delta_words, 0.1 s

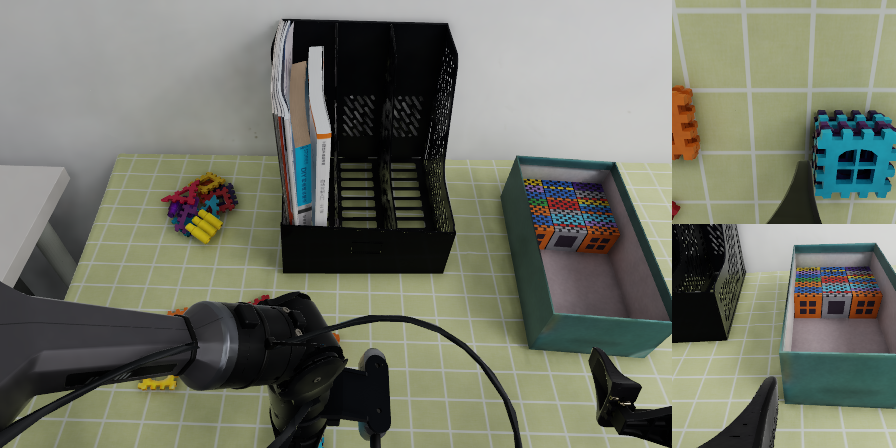R 329 478 221, -2 36 93, 100 5 0, 100. L -30 581 180, -3 100 -1, -2 -1 -100, 55. Camera 629, 1 76 65, 100 -1 0

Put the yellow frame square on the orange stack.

R right 0 tipaway 0 L left 23 up 25 away 12 tipaway 0 open 1
